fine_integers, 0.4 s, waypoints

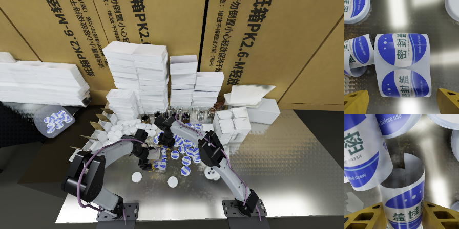R 335 83 28, -7 23 -97, -34 -92 -19, 32. L 232 144 44, -6 -47 -88, -100 9 2, 68. Camera -95 18 826, 66 1 -75, -2 -100 -3
33536,8300,2752,-28781,5000,1636,3229,23218,14399,4448,18446,-20157,4377,6771

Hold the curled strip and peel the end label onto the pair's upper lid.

33433,8105,2674,-28894,5043,1685,2597,22899,13929,3229,18404,-20253,4282,6260
